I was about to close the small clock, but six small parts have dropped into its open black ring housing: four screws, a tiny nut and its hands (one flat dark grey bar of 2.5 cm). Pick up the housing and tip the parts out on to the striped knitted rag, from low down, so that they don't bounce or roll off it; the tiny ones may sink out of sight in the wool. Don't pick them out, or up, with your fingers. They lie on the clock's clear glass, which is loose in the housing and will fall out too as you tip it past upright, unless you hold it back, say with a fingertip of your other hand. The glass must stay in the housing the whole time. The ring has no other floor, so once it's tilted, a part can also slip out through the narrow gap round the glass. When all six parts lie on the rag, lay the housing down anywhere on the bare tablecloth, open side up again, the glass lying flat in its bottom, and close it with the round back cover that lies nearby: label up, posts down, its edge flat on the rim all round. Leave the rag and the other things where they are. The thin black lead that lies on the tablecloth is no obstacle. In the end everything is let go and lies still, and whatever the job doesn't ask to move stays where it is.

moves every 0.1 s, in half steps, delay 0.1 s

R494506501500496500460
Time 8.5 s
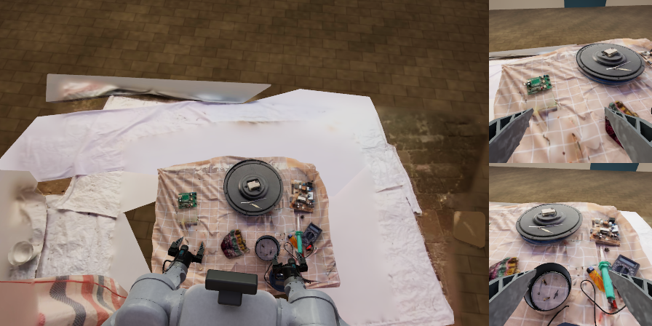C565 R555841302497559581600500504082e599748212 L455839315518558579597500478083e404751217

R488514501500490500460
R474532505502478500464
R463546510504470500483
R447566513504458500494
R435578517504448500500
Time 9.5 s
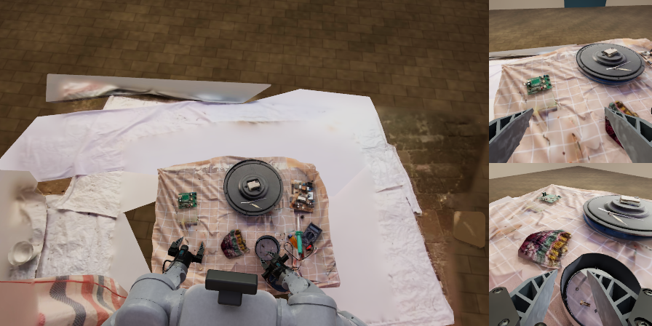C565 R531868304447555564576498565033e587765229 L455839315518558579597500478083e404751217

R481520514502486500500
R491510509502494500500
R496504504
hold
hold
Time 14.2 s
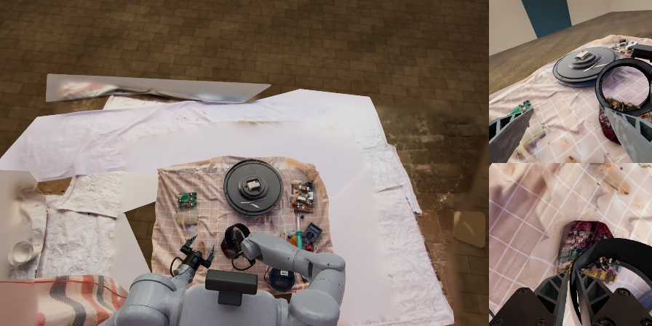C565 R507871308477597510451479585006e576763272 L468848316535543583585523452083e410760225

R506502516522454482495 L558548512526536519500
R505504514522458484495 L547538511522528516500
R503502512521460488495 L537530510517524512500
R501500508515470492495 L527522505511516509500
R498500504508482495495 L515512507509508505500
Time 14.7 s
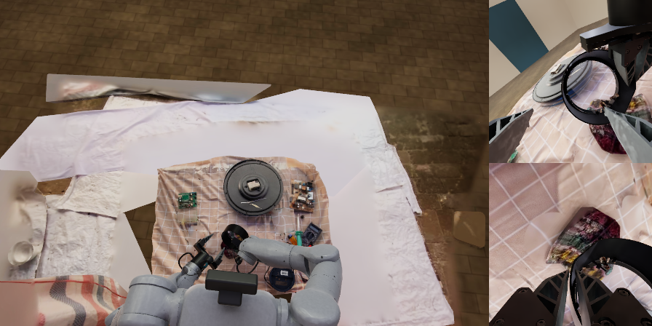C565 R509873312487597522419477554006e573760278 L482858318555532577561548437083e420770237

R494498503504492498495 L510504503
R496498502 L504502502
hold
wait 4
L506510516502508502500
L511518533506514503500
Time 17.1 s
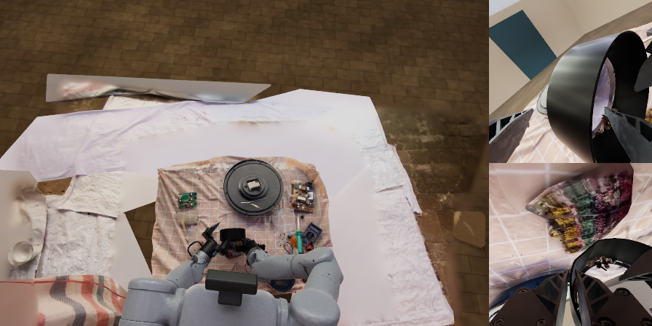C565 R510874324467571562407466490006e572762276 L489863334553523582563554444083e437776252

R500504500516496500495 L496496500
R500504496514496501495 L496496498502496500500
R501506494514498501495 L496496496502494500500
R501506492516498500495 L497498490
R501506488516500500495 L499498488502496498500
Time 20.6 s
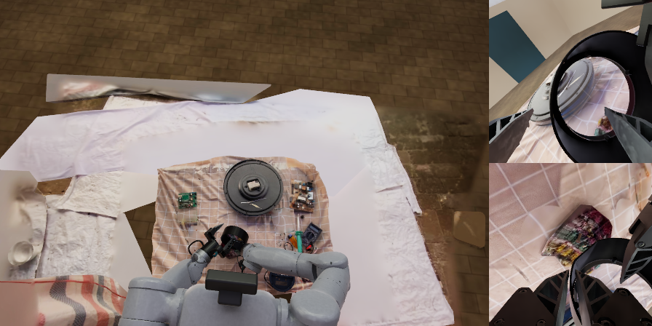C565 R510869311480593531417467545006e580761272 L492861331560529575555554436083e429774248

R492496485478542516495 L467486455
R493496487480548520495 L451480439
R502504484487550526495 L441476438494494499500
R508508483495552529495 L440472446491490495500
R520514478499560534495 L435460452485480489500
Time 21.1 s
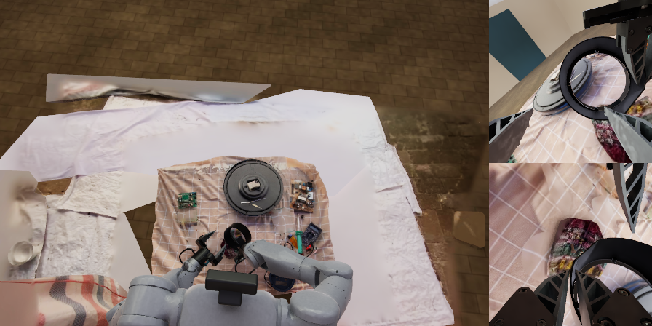C565 R508868309472593525450464579006e582763264 L482855320558529576557552436083e418769239

R520516478502566540495 L423454460476470484500
R524518477500570542495 L419446458472468483500
R522518480501572544495 L415444458472466483500
R523516488500572542495 L432452463476472484500
R519514492500570542495 L447462469483478488500
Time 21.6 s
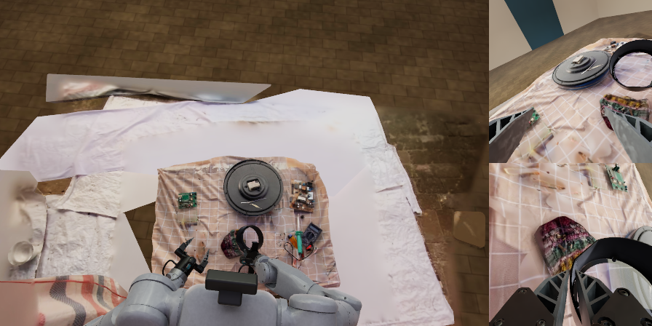C565 R511870308461577550521455587006e584768242 L462843311541540582580529447083e403755226

R518510502503570544495 L464474480489484491500
R521510506503572544495 L478486484491490495500
R526508513503572544495 L489494493496496498500
R526506517503570544495 L498496498
R528508519502562540495 L500498498
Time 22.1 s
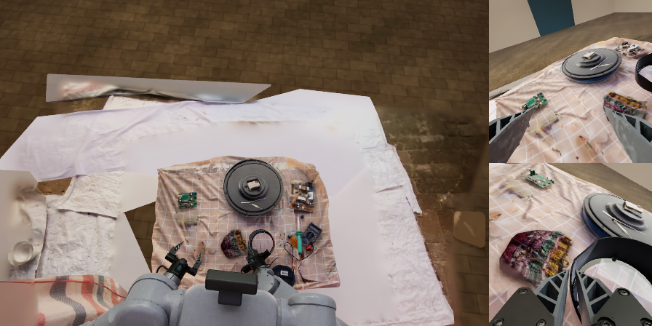C565 R517870311471562573579472555006e574772229 L455839308534544583586520454083e398747222

R526508517501554534495
R522514514500542524495
R515520511500530518495
R509536505501516510495
R503544508500506504495
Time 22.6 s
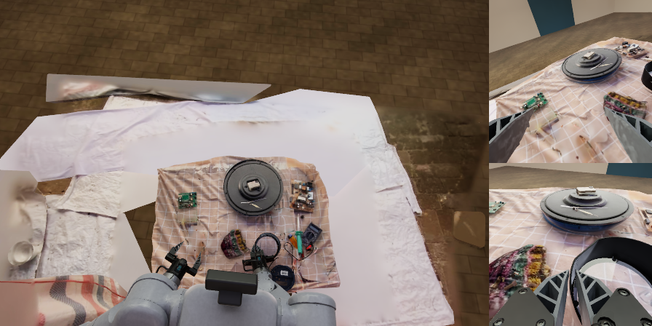C565 R524874315490555583599497513006e561775227 L455839307534544583586520454083e398747222

R499538506
R499526508
R498516504
R500512504
R498504504500500500527
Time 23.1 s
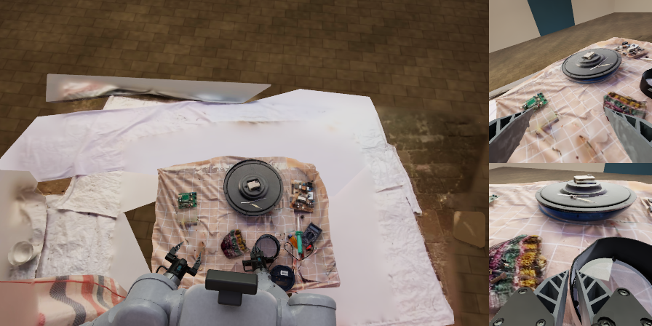C565 R524881315491555583599498512006e554777233 L455839307534544583586520454083e398747222

R500502504500500500527
R500500504500500500519
R500500504
hold
hold
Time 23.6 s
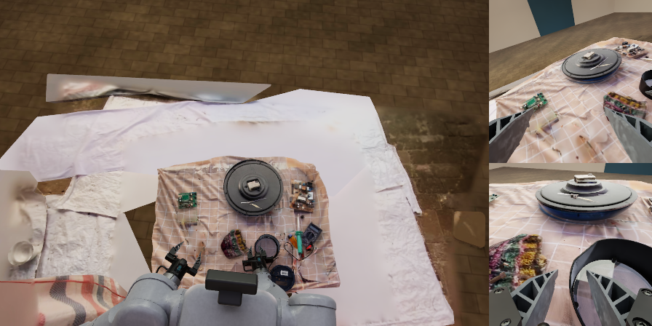C565 R524882316491555583599498512032e554777234 L455839307534544583586520454083e398747222

hold
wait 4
R500488500
R500478500
R502460496
R505452491498500500500
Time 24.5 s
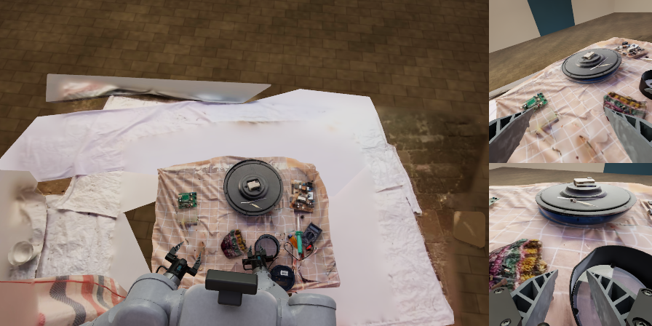C565 R524878317491555583599498512032e556776231 L455839307534544583586520454083e398747222

R518462482490500499500
R532476475484500498500
R550490461474498497500
R563498451463498496500
R580500441455498493500
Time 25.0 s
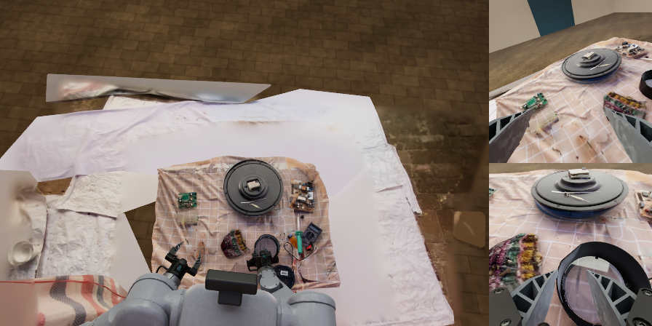C565 R531873310492569572599499512032e569772222 L455839307534544583586520454083e398747222

R590498434449498493500
R599498429445496492500
R601498429445496492500
R594498438449498491500
R585498447455498493500
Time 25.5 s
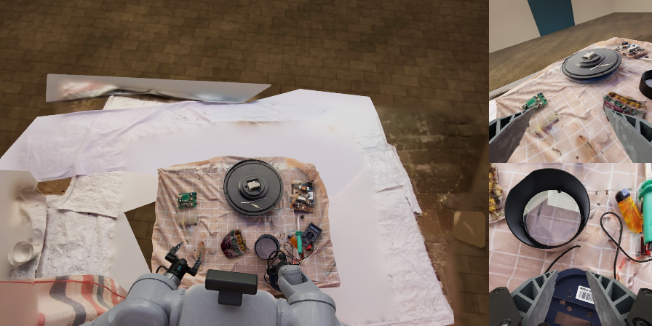C565 R551875293495594533599500514032e584764219 L455839307534544583586520454083e398747222

R567496465465498496500
R557498472471498495500e530486533
R538500482481500496500e525488530
R531498493489498495500
R516498494
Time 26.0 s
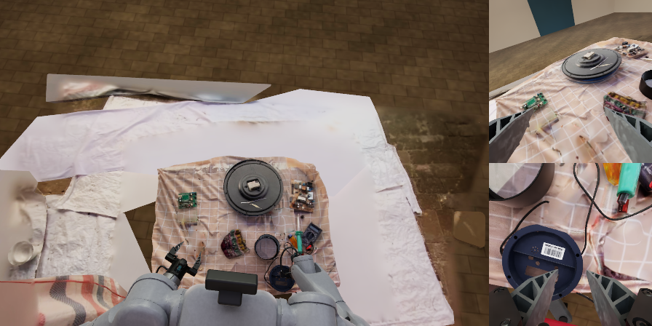C565 R567875282499600501599500515032e592761225 L455839307534544583586520454083e398747222

R506500499
hold
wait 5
R502510500
R502520500
R502532502
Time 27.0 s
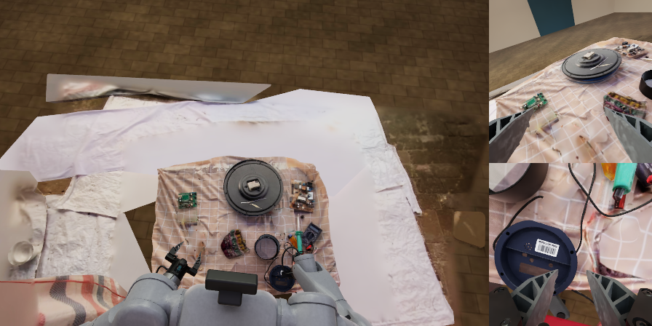C565 R568875281500600500599500516032e592760226 L455839307534544583586520454083e398747222

R501538506
R501534506e497508528
R501528506e499504526
R505514506
R502504504
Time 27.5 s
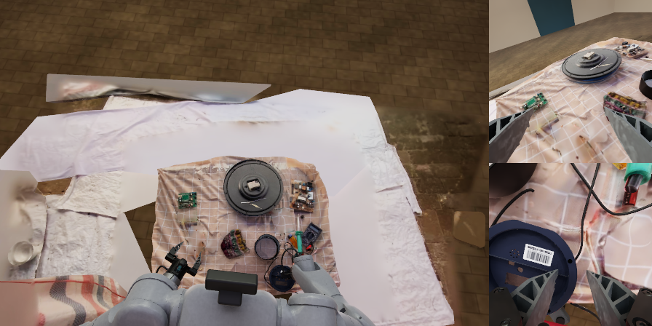C565 R569884281500600499599500516032e591763231 L455839307534544583586520454083e398747222

hold
hold
hold
R498500502502500500469
R498500500500500500469
R498500498500500500482
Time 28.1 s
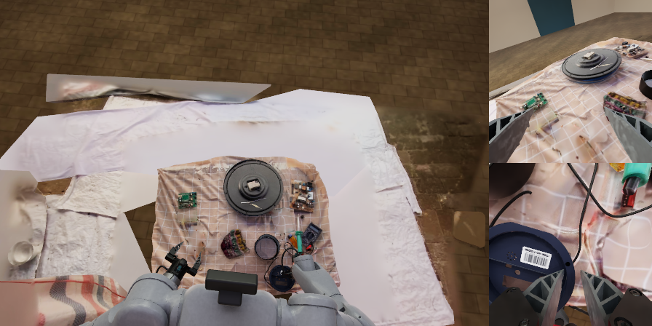C565 R569884282500600500599500516015e590763232 L455839307534544583586520454083e398747222

R498500498500500500490
R500500500500500500490
R500500500500500500490
R500488500
R500476500
R502454500
R502436500
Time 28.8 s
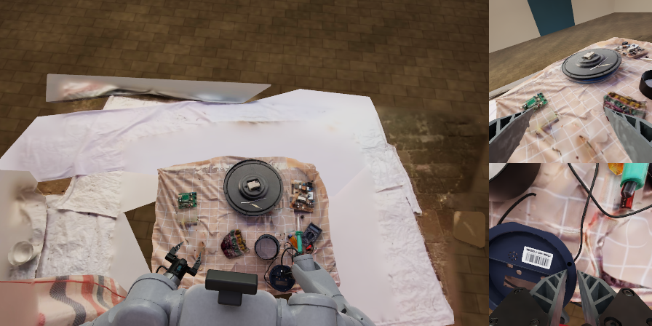C565 R569880282500600500599500516011e592762231 L455839307534544583586520454083e398747222

R499440510500492500490e538466500
R496452519500484500490e536468520
R494464539502468498490
R486470556502460500490
R473482573502450500490
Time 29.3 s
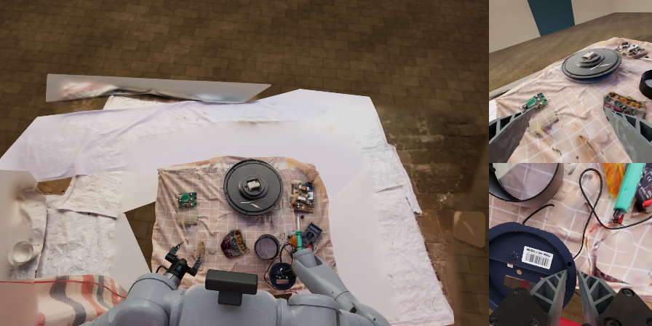C565 R566869286500600499595500531011e598756234 L455839307534544583586520454083e398747222

R471490585504442500490
R465494588502438500490e498486615
R463494588502438498490e488482620
R463492590506440497490
R460492584504444500490
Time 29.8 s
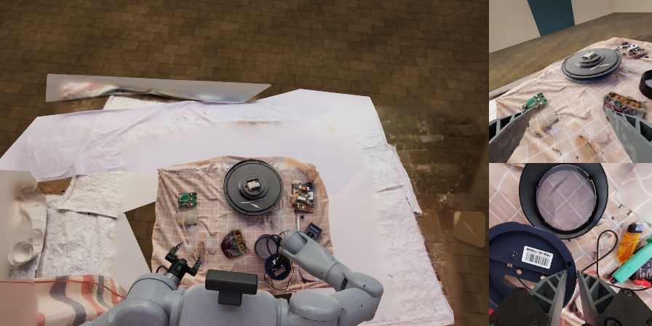C565 R558868300500600498569502572011e598754255 L455839307534544583586520454083e398747222

R465494566502454500490
R472494557504462500490
R480496536502474500490
R488496523502484498491
R495498513502494500491
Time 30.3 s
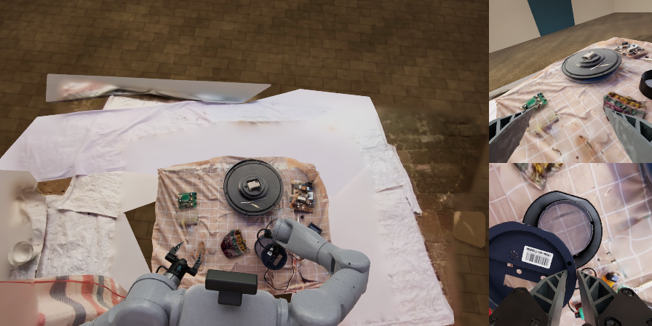C565 R549867314500600500536500593011e591752272 L455839307534544583586520454083e398747222

R499498506
R504500504
R504500504
R504498504
R502498504
R502498504
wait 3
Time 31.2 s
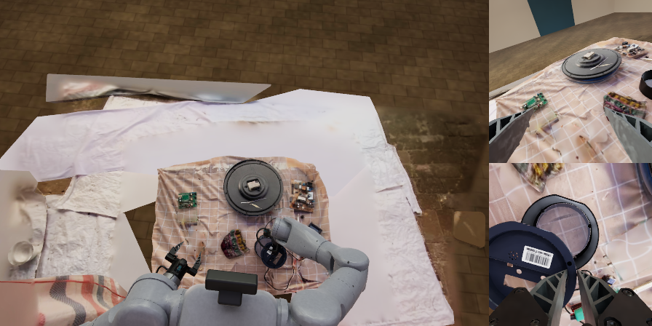C565 R549867315500600500534500594011e590751274 L455839307534544583586520454083e398747222

hold
R495502511502500498491
R490502521504500496491
R476502541507498493491
R468502558511498493491
R467500550510498495491
R475500535508500495491
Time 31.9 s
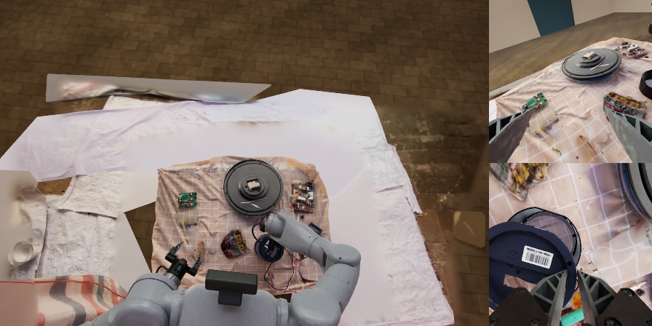C565 R546867323504600505534494594011e586753277 L455839307534544583586520454083e398747222

R488506517
R492512505
R496516496
R495516494
R493512493
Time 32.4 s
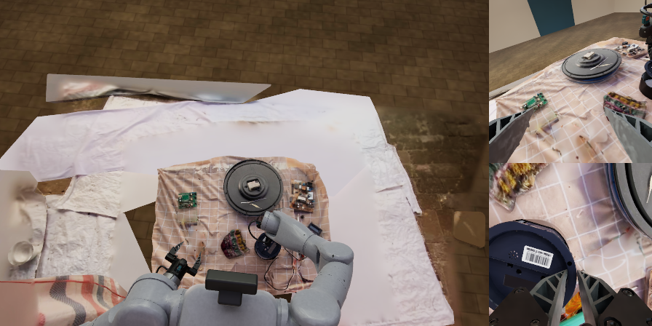C565 R544869327507599508534490593011e581755279 L455839307534544583586520454083e398747222

R493506489e498498504
R491504489e499496506
R491502493498496502491
R494506499494498505491
R498510500492498505491
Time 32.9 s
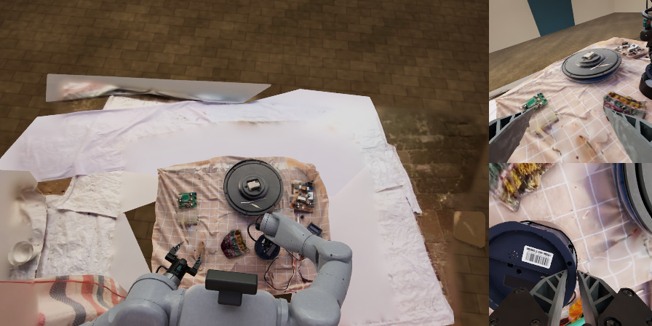C565 R542871325505600507534492594011e580755280 L455839307534544583586520454083e398747222

R502514504491500507491
R501518506489500509491
R503520506494500505491
R500520504
R496520498
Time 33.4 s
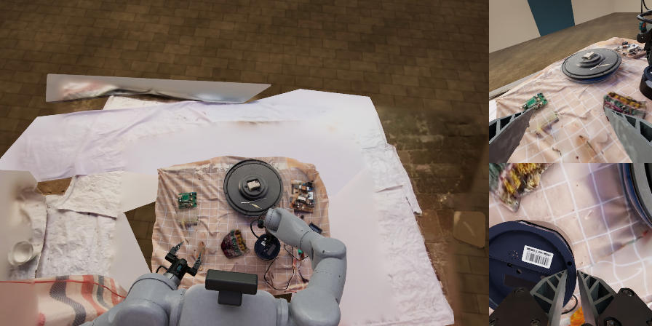C565 R543874327500600500535500594011e576755282 L455839307534544583586520454083e398747222

R498518496
R497514494
R497510494
R495506494498498500519
R495504494498498500519
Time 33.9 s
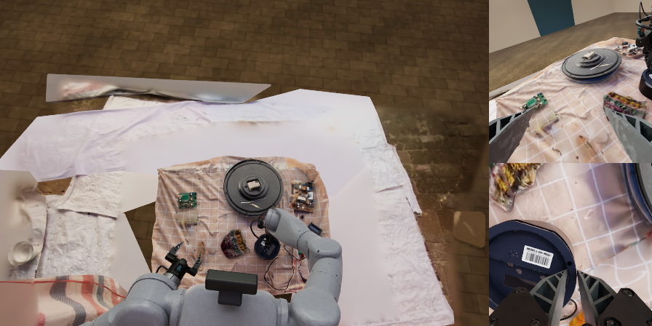C565 R543877327500600500535500594012e573756282 L455839307534544583586520454083e398747222

R498502496500498500514
hold
hold
R498502496
hold
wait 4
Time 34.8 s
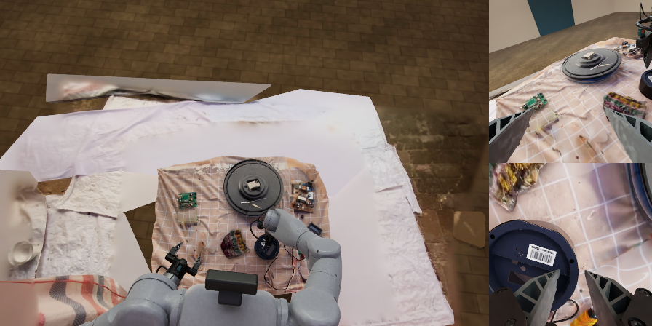C565 R543878326500600500534500594028e573756282 L455839307534544583586520454083e398747222

R500488500500500500522
R500476500500500500522
R512450503500500500540
R520430502502502500535
R536424498502502500521
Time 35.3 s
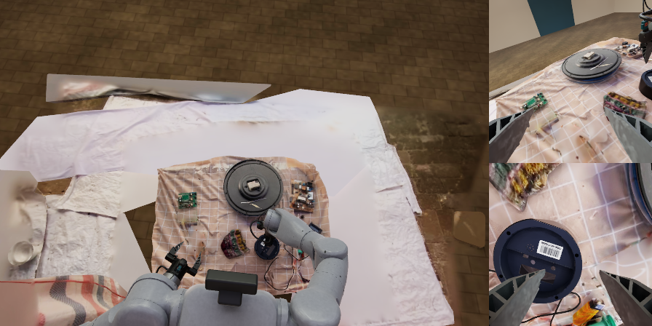C565 R542873325500600499533501594062e577754282 L455839307534544583586520454083e398747222

R548426493500502500505
R542446496
R530464499
R514482501
R506492503
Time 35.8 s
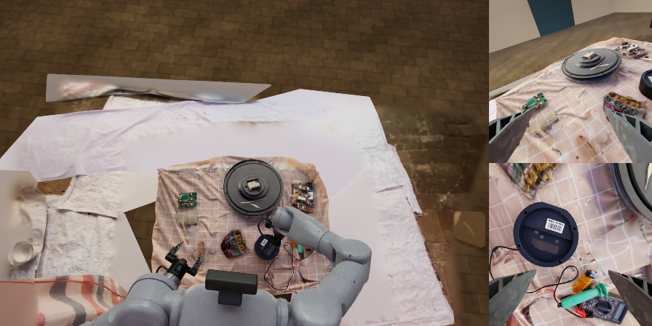C565 R550859323500600499534501594082e592746279 L455839307534544583586520454083e398747222

R502496504
R500496504
R500496504
R500498502
hold
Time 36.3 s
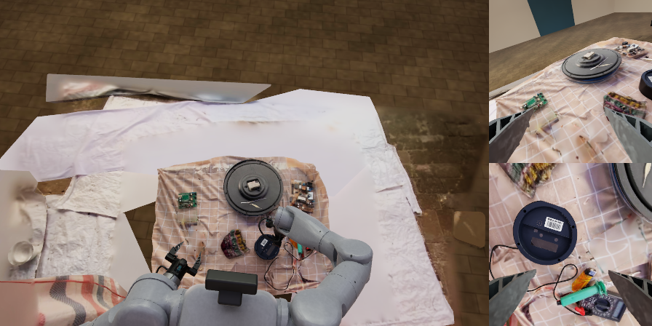C565 R551858323500600499534501594082e592745279 L455839307534544583586520454083e398747222

hold
hold
hold
hold
hold
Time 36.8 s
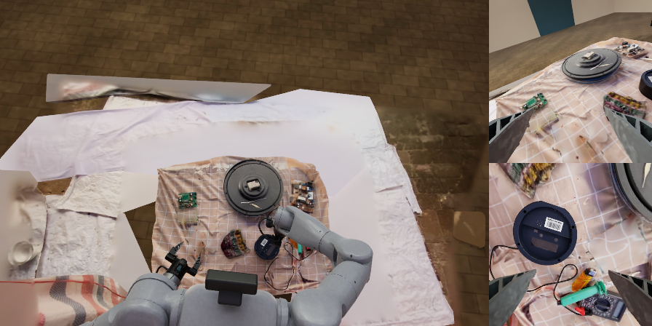C565 R551858323500600499534501594082e592745279 L455839307534544583586520454083e398747222

hold
hold
hold
hold
hold
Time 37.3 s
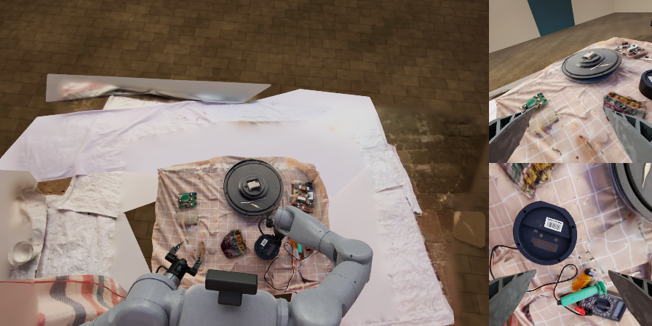C565 R551858323500600499534501594082e592745279 L455839307534544583586520454083e398747222

done
